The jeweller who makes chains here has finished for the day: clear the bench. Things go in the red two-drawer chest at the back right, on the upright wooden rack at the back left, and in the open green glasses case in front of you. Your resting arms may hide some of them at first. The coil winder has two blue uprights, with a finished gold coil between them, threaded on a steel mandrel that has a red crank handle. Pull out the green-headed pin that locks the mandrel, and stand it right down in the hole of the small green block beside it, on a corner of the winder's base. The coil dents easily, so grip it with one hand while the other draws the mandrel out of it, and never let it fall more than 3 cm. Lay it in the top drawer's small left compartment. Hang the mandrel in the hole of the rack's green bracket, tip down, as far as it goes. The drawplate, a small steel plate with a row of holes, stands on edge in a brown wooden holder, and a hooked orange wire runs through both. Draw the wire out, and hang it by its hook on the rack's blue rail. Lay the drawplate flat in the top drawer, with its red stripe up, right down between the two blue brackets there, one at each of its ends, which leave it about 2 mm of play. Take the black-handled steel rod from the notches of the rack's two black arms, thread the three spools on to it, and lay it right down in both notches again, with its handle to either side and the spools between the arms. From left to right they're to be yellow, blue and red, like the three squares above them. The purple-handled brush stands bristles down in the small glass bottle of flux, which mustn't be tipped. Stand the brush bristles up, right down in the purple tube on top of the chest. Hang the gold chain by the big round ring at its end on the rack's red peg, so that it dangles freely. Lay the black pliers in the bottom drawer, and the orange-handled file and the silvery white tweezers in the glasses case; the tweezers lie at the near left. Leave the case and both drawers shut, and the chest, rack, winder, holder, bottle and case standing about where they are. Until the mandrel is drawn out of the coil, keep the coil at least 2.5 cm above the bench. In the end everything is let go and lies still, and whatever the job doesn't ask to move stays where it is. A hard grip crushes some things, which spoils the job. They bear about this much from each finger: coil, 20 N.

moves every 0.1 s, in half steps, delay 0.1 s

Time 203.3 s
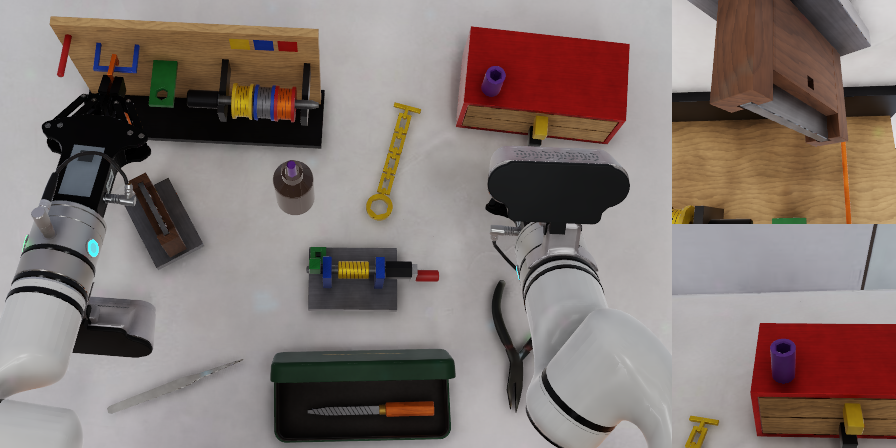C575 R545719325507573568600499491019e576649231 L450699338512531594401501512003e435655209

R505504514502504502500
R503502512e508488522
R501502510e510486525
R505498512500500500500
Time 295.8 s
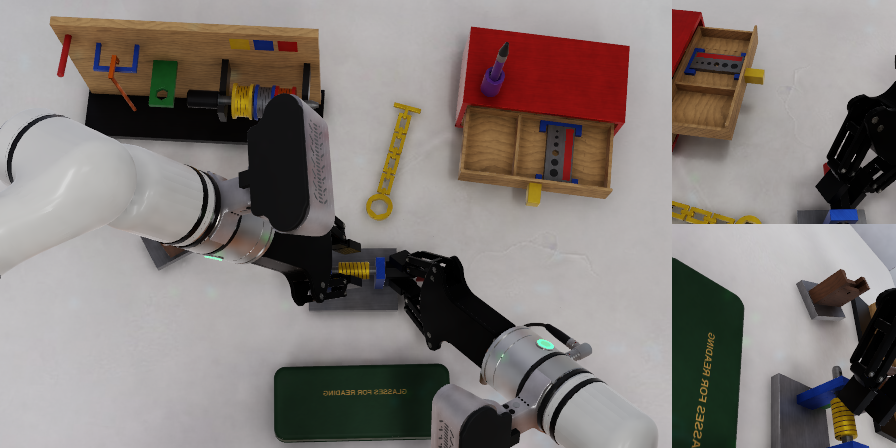C575 R512717299446558561500428569016e593645216 L503713298555584500501499400025e422631260

R500500500500500500491 L508514497
R500500500500500500495 L506512498
R500500500500500500495 L504508498
R500500500500500500494 L504508498
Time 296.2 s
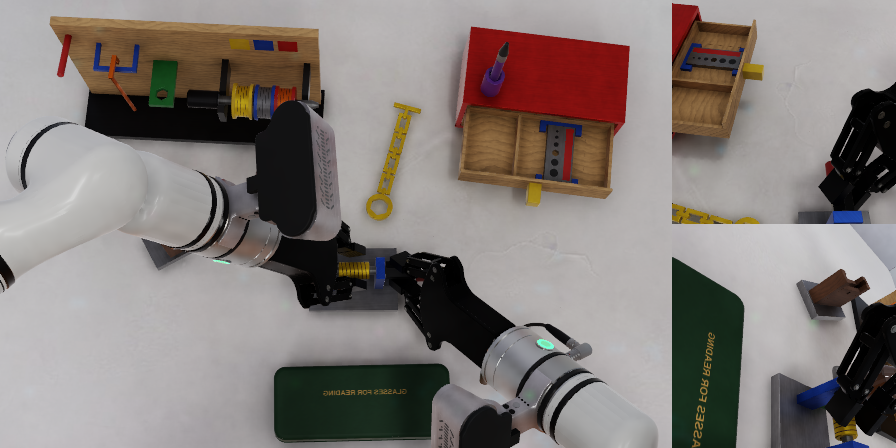C575 R512717299446558561500428569016e593645216 L503716298555584500501499400025e424632260

R500500500500500500504 L506510500
L506510500
L506510500
L504506498
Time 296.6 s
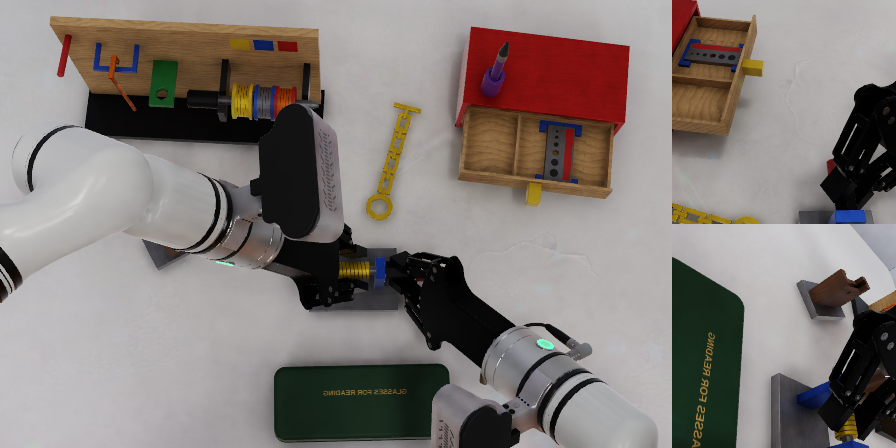C575 R512717299446558561500428569016e593645216 L504718298555584500501499400025e425633259

L504502498
L504500498
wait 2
L502500498500500500495
L502500500500500500495
L500502500500500500492
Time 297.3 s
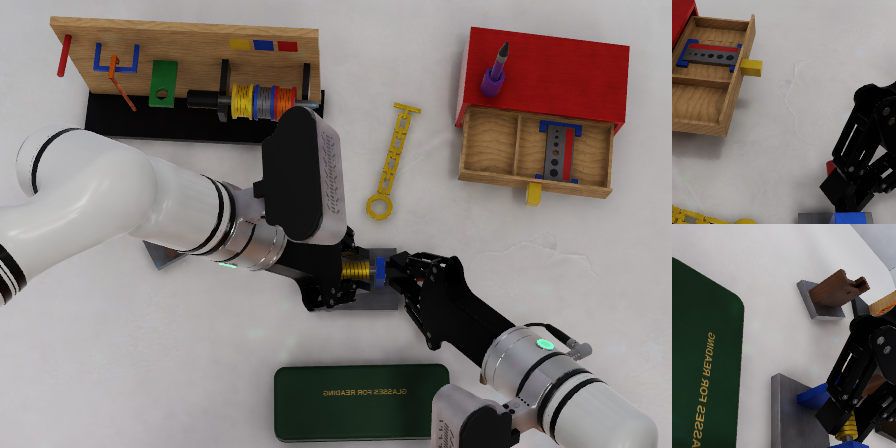C575 R512717299446558561500428569016e593645216 L504718298555584500501499400020e425633259

L500500500500500500492
L500500500500500500492
L500500500500500500494
L500500500500500500495
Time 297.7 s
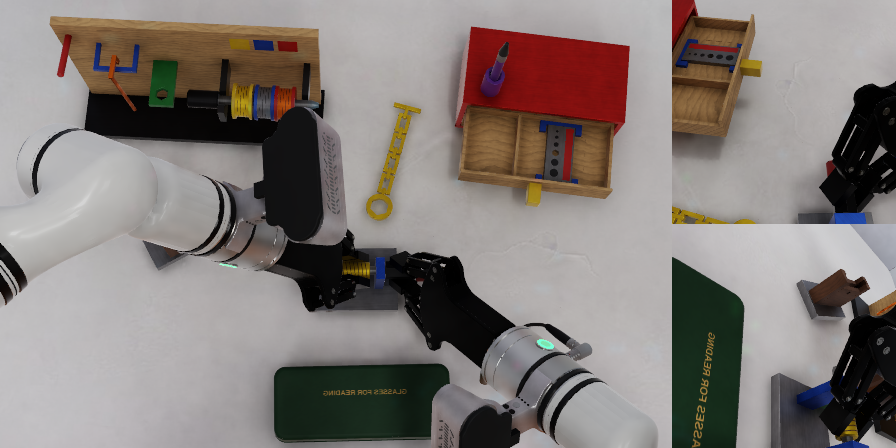C575 R512717299446558561500428569016e593645216 L504718298555584500501499400016e426633259

L500500500500500500495
L500500500500500500506
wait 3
R508500499
R518500499
R524500500
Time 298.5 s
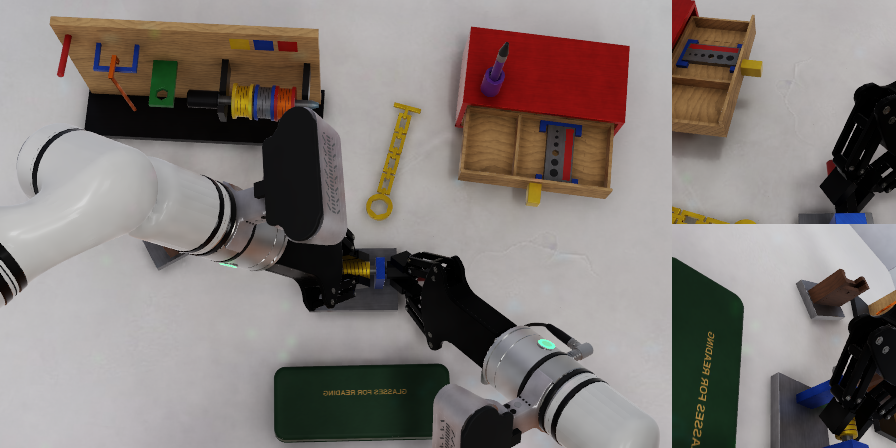C575 R514717299446558561500428569016e594645216 L504718298555584500501500400016e426633259

R524500500
R524500500
R524500500
R526500500
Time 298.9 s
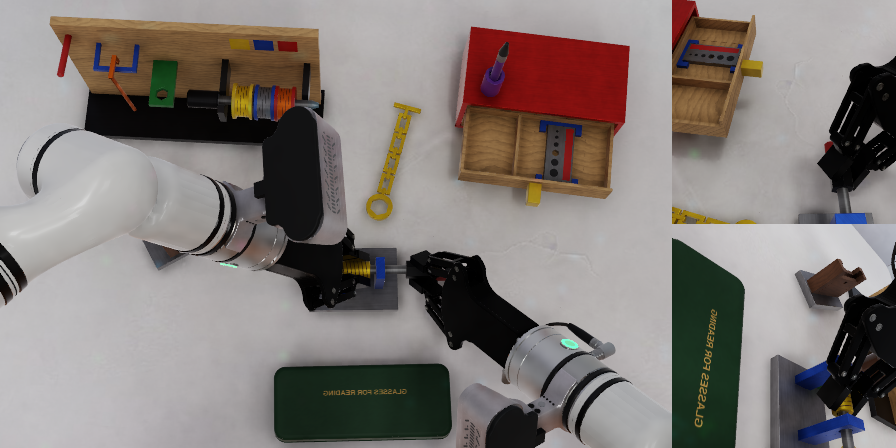C575 R518717299446558561500428569016e597642216 L504718298555584500501500400016e426633259

R524500498
R524500498
R524500498
R526502500
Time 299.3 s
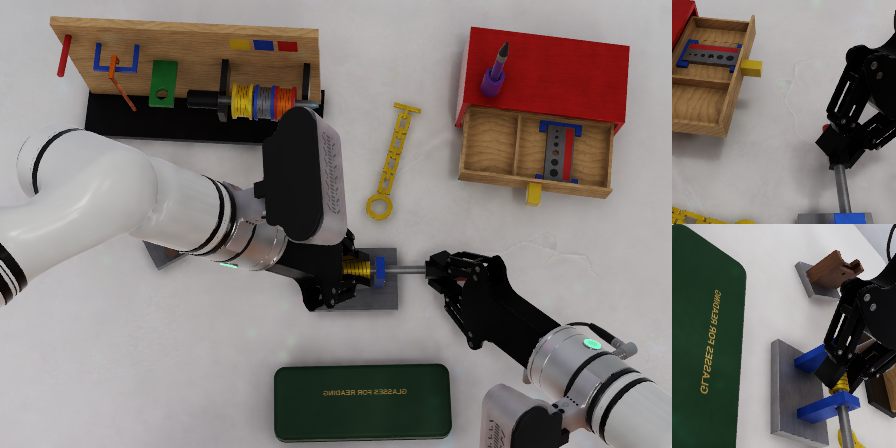C575 R523717299446558561500428569016e600640216 L504718298555584500501499400016e426633259

R526502500
R524500500
R524500500
R522500500
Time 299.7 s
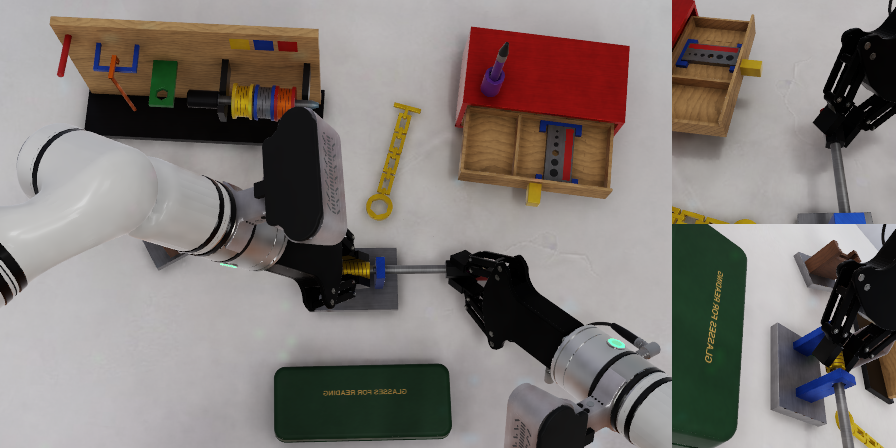C575 R528717299446558561500428569016e602638216 L504718298555584500501499400016e426633259

R520502499
R516502499
R516502499
R516502499
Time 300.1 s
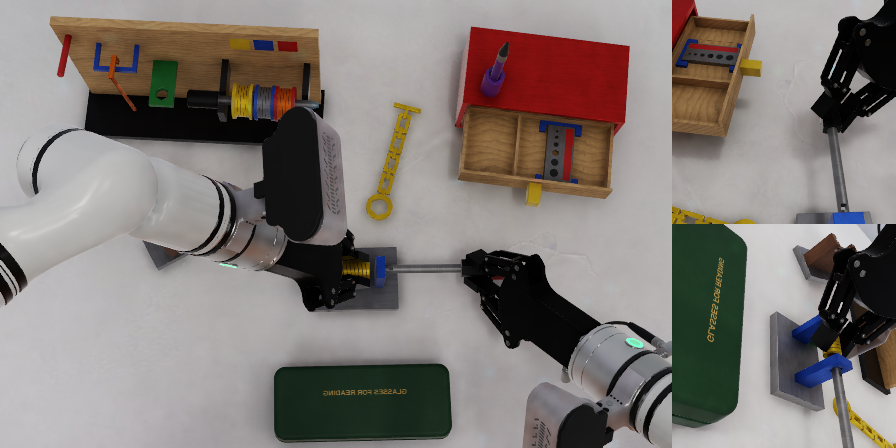C575 R531717300446558561500428569016e604636216 L504718298555584500501499400016e426633259

R516500499
R512500497
R506502498
hold
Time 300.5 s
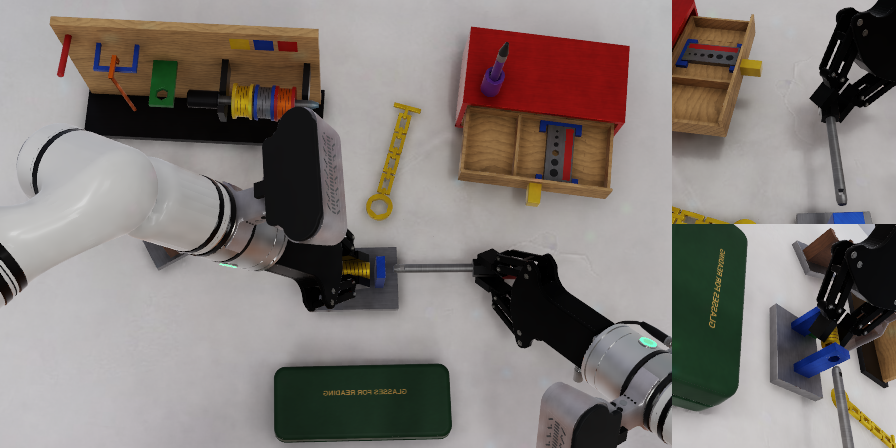C575 R532717300446558561500427569016e605635216 L504718298555584500501499400016e425633259

hold
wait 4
R512484499500498500500 L500482500
R522466500502496500500 L500466500
R528456504504496498500 L498458502
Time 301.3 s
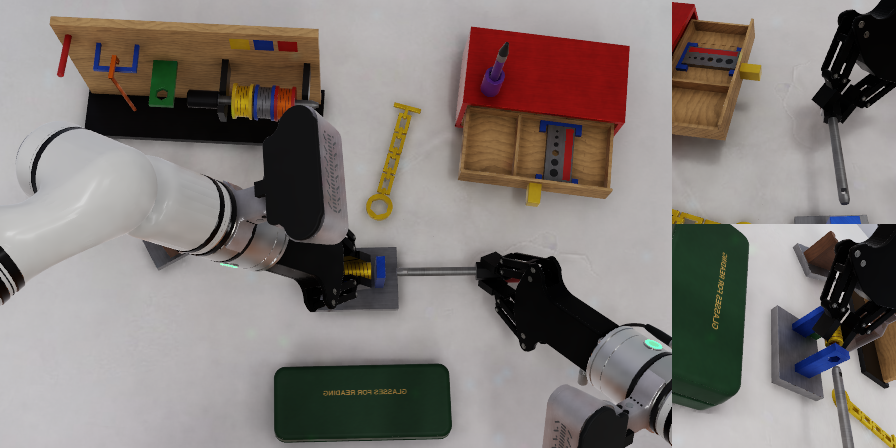C575 R535713299444557560499427569016e608632216 L505713297555584500501499400016e424631260

R528458502504496498500 L496456504
R524456502508494495500 L514456521506496502500
R524452502510490495500 L531456538510492503500
R520452503510490495500 L548474549514490501500
